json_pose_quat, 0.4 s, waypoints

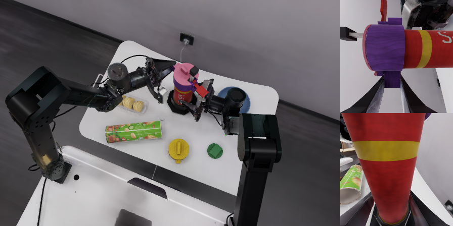R 410 -7 93, 3 100 -6, 100 -3 1, 68. L 435 54 219, 69 -72 -3, -3 1 -100, 31. Camera 75 -68 912, 28 10 -95, 34 -94 0
{"right": {"position": [0.410, -0.007, 0.093], "rotation": [0.475, -0.520, -0.509, -0.494], "gripper": 0.068}, "left": {"position": [0.435, 0.054, 0.219], "rotation": [0.255, -0.274, 0.662, -0.649], "gripper": 0.031}}

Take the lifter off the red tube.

{"right": {"position": [0.410, -0.007, 0.091], "rotation": [0.475, -0.527, -0.507, -0.490], "gripper": 0.028}, "left": {"position": [0.436, 0.054, 0.249], "rotation": [0.264, -0.269, 0.654, -0.656], "gripper": 0.000}}
